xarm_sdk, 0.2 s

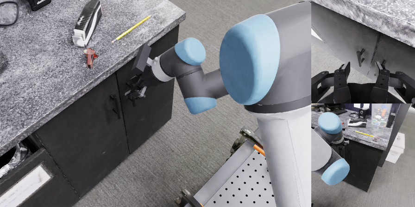R 707 20 -74, 52 33 -79, 54 -84 0, 48. Camera 213 376 798, 39 -36 -85, -68 -73 0
arm.set_servo_cartesian([707.4, 20.3, -73.8, 179.9, -37.9, 32.9])
arm.set_gripper_position(483)

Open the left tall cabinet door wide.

arm.set_servo_cartesian([709.9, 23.2, -76.9, 179.9, -37.9, 33.2])
arm.set_gripper_position(223)
